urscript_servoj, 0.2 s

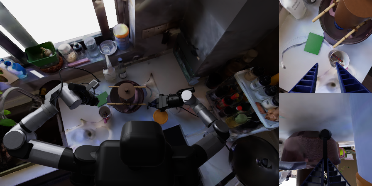R joints -42 -59 50 -82 -130 56 -2, 362 -96 96, 0 81 -59, -100 0 0, 8. L joints -53 96 -37 -123 99 67 80, 358 245 242, 27 -27 -92, -60 -80 6, 40. Camera 31 -7 1263, 34 -1 -94, 0 -100 2
servoj([-0.7343, -1.0382, 0.8656, -1.4342, -2.2735, 0.9768, -0.0355]) # right
rq_move(234) # right
servoj([-0.9241, 1.6835, -0.6396, -2.1466, 1.7316, 1.1739, 1.3992]) # left
rq_move(156) # left

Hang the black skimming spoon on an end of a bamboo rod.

servoj([-0.7408, -1.0240, 0.8803, -1.4562, -2.2581, 0.9461, -0.0055]) # right
rq_move(255) # right
rq_move(155) # left
